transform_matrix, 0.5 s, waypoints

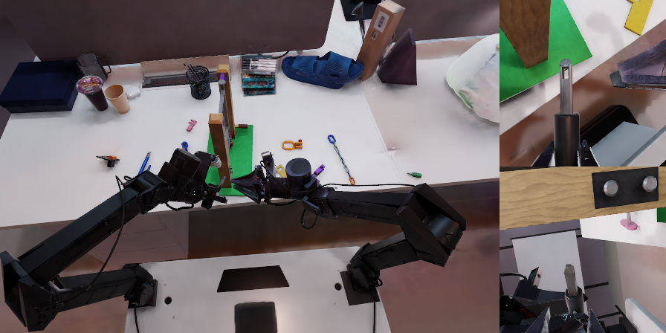R 235 27 155, 30 93 -21, -14 -17 -98, 23. L 215 91 146, 31 -44 -84, -50 -83 25, 15. Camera -145 8 863, 52 -3 -85, -8 -100 -2
right matrix: 0.944 -0.143 0.298 0.235 -0.320 -0.169 0.932 0.027 -0.083 -0.975 -0.205 0.155; gripper: 0.023
left matrix: 0.807 -0.505 0.307 0.215 -0.348 -0.826 -0.443 0.091 0.477 0.251 -0.842 0.146; gripper: 0.015

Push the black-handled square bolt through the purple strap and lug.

right matrix: 0.951 -0.119 0.286 0.248 -0.308 -0.267 0.913 0.063 -0.032 -0.956 -0.291 0.147; gripper: 0.024
left matrix: 0.807 -0.503 0.309 0.215 -0.347 -0.827 -0.442 0.092 0.478 0.249 -0.842 0.146; gripper: 0.000
